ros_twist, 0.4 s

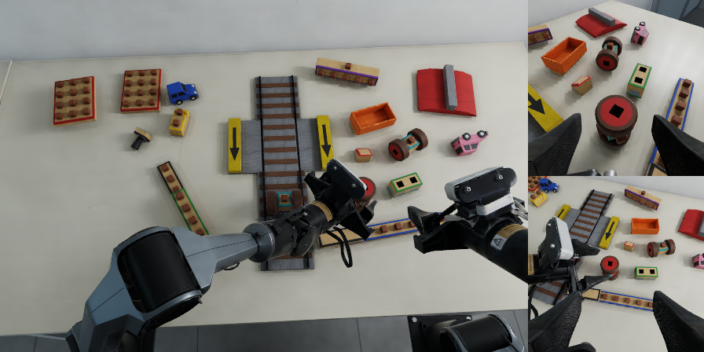R 191 -240 253, 67 23 -71, 32 -95 -1, 75. L 284 -160 94, 54 -67 -52, -78 -63 1, 75. Camera -25 34 827, 43 -1 -90, -3 -100 0

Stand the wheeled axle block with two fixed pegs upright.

right_twist: {linear: {x: 0.000, y: 0.001, z: 0.000}, angular: {x: 0.00, y: 0.00, z: 0.00}}
right_gripper: {position: 0.076}
left_twist: {linear: {x: 0.014, y: -0.016, z: -0.043}, angular: {x: 0.00, y: 0.00, z: 0.00}}
left_gripper: {position: 0.076}
